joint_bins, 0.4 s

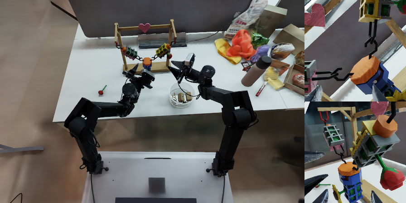R joints 9 112 64 60 -52 17, 474 -74 229, 44 89 11, 89 -43 -15, 45. L joints -33 105 49 64 -19 44, 464 82 219, 97 -22 11, -11 -76 -64, 54. Camera -95 13 865, 48 2 -87, 1 -100 -1

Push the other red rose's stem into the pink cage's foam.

144 116 114 122 162 89 139 148 97 103 90 144 97 158
